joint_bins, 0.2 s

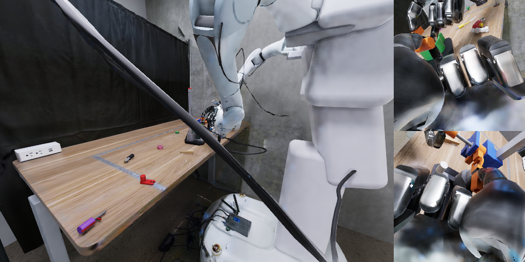R joints 47 -50 -144 -117 139 -2 -9, 467 14 139, 15 99 -6, -1 7 100, 11, tips -18 -151 240, -19 -172 241, -5 -143 145, 21 -138 143, 37 -147 131. L joints -26 71 152 -129 -135 -26 -15, 393 74 135, 59 -71 40, -3 -51 -86, 12, tips -39 156 227, -40 180 226, -20 155 132, 0 156 130, 15 166 116. Camera 20 779 294, 52 -82 -26, -84 -54 0

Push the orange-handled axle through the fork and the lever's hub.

128 128 128 128 128 128 128 0 128 128 128 128 128 128 128 128 128 128 128 128 128 128 128 122 131 132 122 133 126 142 0 128 128 128 128 128 128 128 128 128 128 128 128 128 128 128
